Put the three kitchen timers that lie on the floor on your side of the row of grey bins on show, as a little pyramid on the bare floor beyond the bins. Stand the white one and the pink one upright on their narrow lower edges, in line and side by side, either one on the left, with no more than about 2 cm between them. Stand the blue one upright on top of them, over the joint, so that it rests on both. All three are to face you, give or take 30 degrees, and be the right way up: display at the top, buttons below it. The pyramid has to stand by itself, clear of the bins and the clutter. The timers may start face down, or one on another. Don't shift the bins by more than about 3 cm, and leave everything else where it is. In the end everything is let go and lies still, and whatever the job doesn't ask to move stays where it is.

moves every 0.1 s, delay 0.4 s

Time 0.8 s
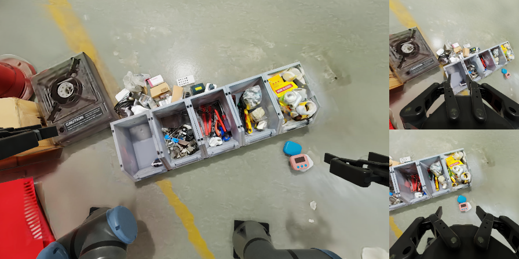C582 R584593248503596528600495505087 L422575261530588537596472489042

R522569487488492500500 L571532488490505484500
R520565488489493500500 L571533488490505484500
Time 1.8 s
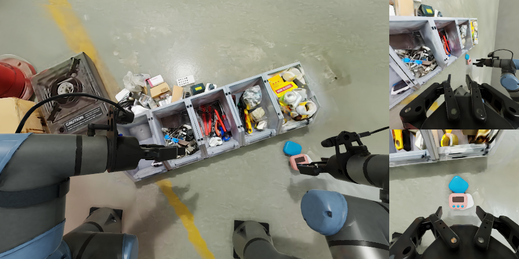C582 R600643239500600499597500524087 L488605250575566503566425493042

hold
hold
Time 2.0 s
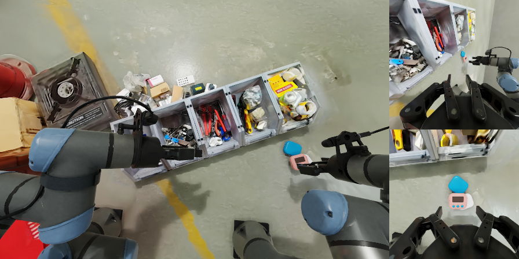C582 R600643239500600499597500524087 L499610248581559496559419496042

hold
hold
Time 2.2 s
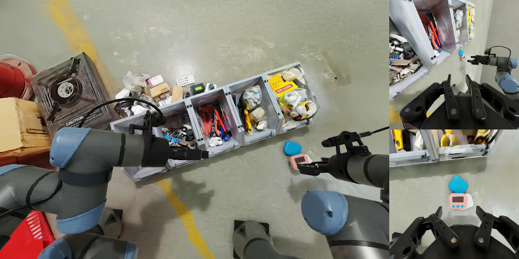C582 R600643239500600499597500524087 L501611248582558495557418497042

R500507500
R500514500500501500500
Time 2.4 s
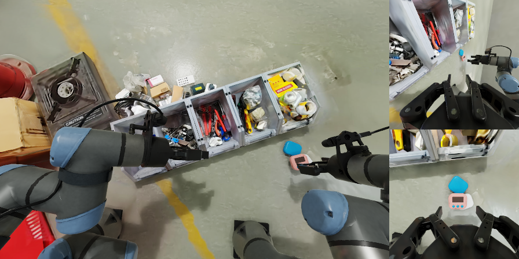C582 R600643239500600499597500524087 L502611248581558494558418496042

R500525499
R500530499
R500531499
R500528499
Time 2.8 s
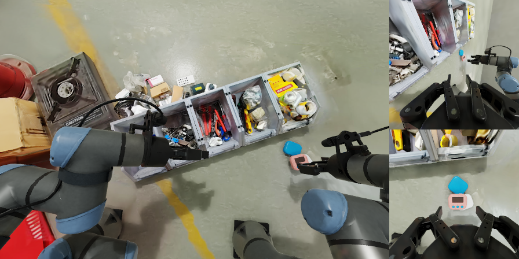C582 R600644239500600500597500524087 L502611248581558494558418496042

R500518499
R500510498
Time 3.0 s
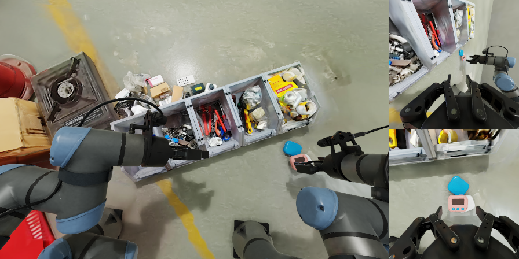C582 R600650239500600500597500523087 L502611248581558494558418496042

R500502499500500500460
R499501499500500500460
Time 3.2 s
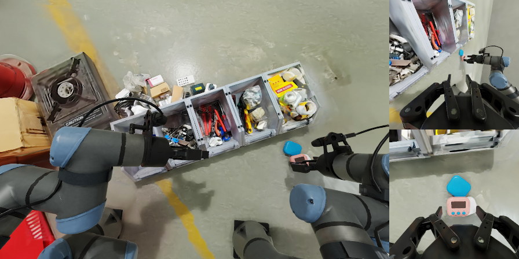C582 R600654240500600500597500523087 L502611248581558494558418496042

R499500499500500500460
R499500499500500500460
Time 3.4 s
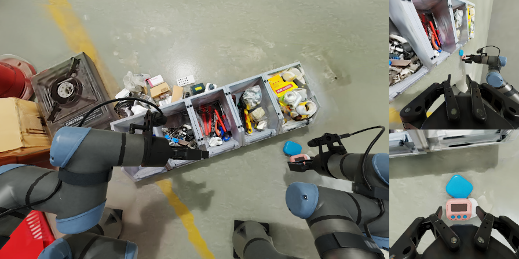C582 R600657240500600500597500523087 L502611248581558494558418496042

R500500499500500500460
R500500499500500500460
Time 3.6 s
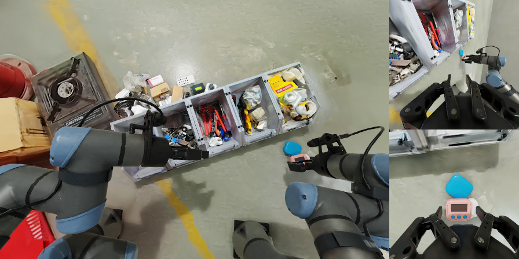C582 R600657239500600500597500523072 L502611248581558494558418496042

R500500499500500500460
hold
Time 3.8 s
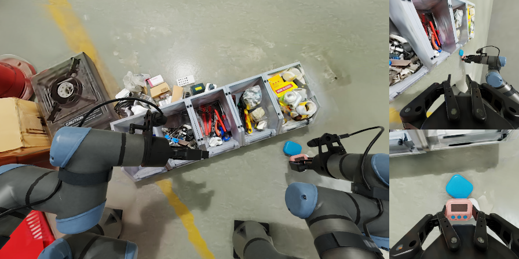C582 R600657239500600500597500523065 L502611248581558494558418496042

R500497499 L505498500
R500493500 L510496500
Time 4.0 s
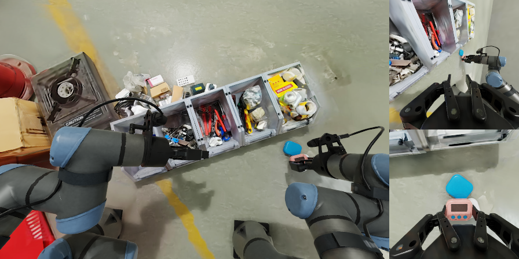C582 R600657239500600500597500523065 L502611248581558494558418496042

R500476500 L530488499
R500460501 L547482499
R494439502501499502490 L565475497
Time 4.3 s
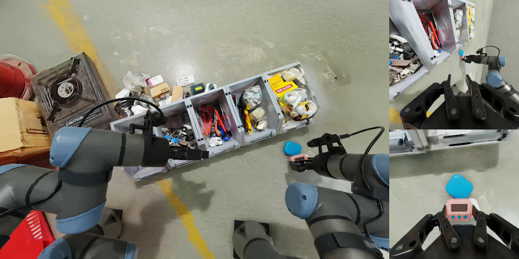C582 R600657239500600500597500523065 L502611248581558494558418496042

R489429502501497504490 L569473498
R466423505502490512490 L563475497
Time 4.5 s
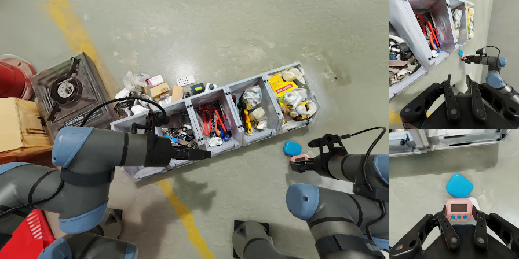C582 R600656239500600499597500523065 L504610248581558495558418496042

R448425507503484519490 L553480498
R429439510506479526490 L531489498
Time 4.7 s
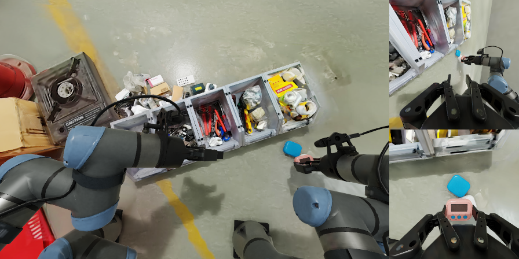C582 R600645239499600499597501523065 L517605248581558495558418496042

R424452511508478527490 L516494499
R423474510510478527490 L503499500
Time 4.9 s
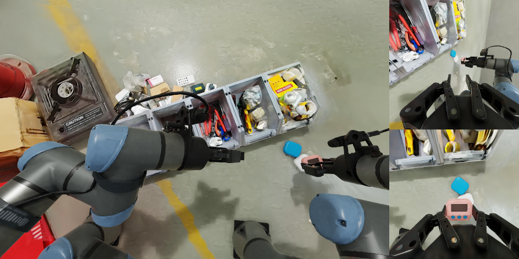C582 R596630239494600500596506527065 L530599247581558494558418496042

R426486510511480526490
R447497507509486519490 L504503500
